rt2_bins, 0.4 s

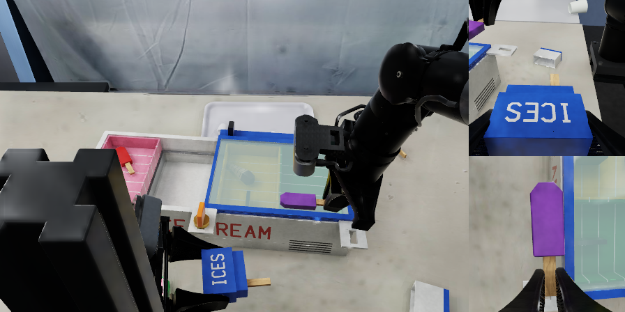R 239 -172 162, 13 23 -97, 99 -5 12, 8. L 136 -15 127, 14 -95 -27, -99 -13 -4, 63. Camera -157 -48 592, 75 2 -66, 3 -100 0

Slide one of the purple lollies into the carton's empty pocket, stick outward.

0 97 128 115 126 136 147 255 128 128 128 128 128 128 197
